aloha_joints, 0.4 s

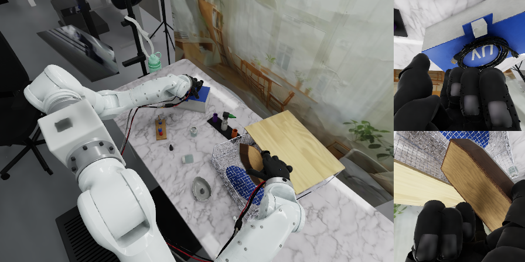R joints -95 -39 100 -103 -25 -30 33, 445 -283 263, -5 74 -67, -99 -13 -6, 52, tips -11 -101 198, 13 -163 198, 11 -119 114, 15 -111 103, 21 -115 96. L joints 64 -66 -62 -88 81 41 -53, 571 258 152, 20 -20 -96, 66 75 -1, 39, tips -35 131 203, -26 171 202, -11 118 119, -7 114 105, 2 117 92. Camera 42 -428 964, 37 47 -80, 79 -61 0
[1.121, -1.159, -1.088, -1.537, 1.406, 0.717, -0.920, 0.43, -0.035, 0.131, 0.203, -0.026, 0.171, 0.202, -0.011, 0.118, 0.119, -0.007, 0.114, 0.105, 0.002, 0.117, 0.092, -1.652, -0.684, 1.742, -1.794, -0.434, -0.521, 0.584, 0.56, -0.011, -0.101, 0.198, 0.013, -0.163, 0.198, 0.011, -0.119, 0.114, 0.015, -0.111, 0.103, 0.021, -0.115, 0.096]

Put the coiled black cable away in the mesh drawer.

[1.103, -1.087, -1.094, -1.511, 1.455, 0.706, -1.018, 0.46, -0.034, 0.131, 0.203, -0.025, 0.170, 0.202, -0.011, 0.118, 0.119, -0.007, 0.114, 0.105, 0.002, 0.117, 0.092, -1.721, -0.676, 1.890, -1.756, -0.151, -0.508, 0.653, 0.07, -0.011, -0.101, 0.198, 0.012, -0.163, 0.198, 0.011, -0.119, 0.114, 0.015, -0.111, 0.103, 0.021, -0.115, 0.096]
